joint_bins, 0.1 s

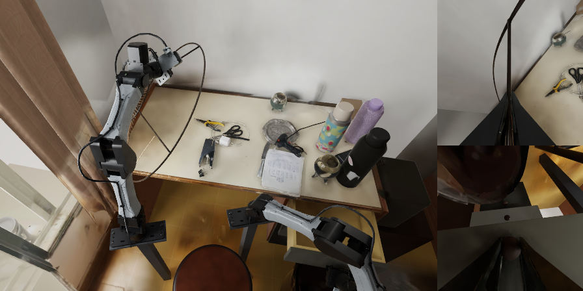R joints -143 151 99 -65 -27 53, -231 -501 -112, 60 -12 -79, 35 93 12, 28. L joints -17 105 120 -35 19 50, 486 17 410, 75 -58 -32, -62 -44 -65, 6. Camera -388 -13 969, 62 -11 -78, -17 -98 0

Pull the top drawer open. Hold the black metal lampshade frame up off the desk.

128 128 128 127 127 128 0 129 128 128 128 130 127 0
